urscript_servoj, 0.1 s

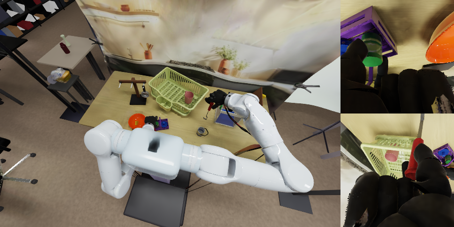R joints -73 -6 76 -122 -15 -25 30, 392 -223 337, -19 33 -93, -87 -50 0, 15, tips 19 -127 204, 13 -159 187, -4 -126 111, 10 -126 101, 20 -115 89. L joints 127 -98 -78 -119 112 15 -20, 320 144 46, 25 -43 -87, 86 50 0, 30, tips 9 135 198, 16 171 189, -1 135 104, 16 126 89, 28 121 85. Camera -138 -92 1042, 50 12 -86, 24 -97 0
servoj([-1.2728, -0.1079, 1.3303, -2.1365, -0.2637, -0.4315, 0.5159]) # right
rq_move(216) # right
set_thumb([0.019, -0.127, 0.204]) # right
set_index([0.013, -0.159, 0.187]) # right
set_middle([-0.004, -0.126, 0.111]) # right
set_ring([0.010, -0.126, 0.101]) # right
set_little([0.020, -0.115, 0.089]) # right
servoj([2.2217, -1.7022, -1.3566, -2.0699, 1.9487, 0.2637, -0.3538]) # left
rq_move(174) # left
set_thumb([0.009, 0.135, 0.198]) # left
set_index([0.016, 0.171, 0.189]) # left
set_middle([-0.001, 0.135, 0.104]) # left
set_ring([0.016, 0.126, 0.089]) # left
set_little([0.028, 0.121, 0.085]) # left

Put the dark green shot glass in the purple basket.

rq_move(255) # right
set_index([0.012, -0.160, 0.187]) # right
servoj([2.2167, -1.7024, -1.3610, -2.0497, 1.9441, 0.2701, -0.3380]) # left
rq_move(255) # left
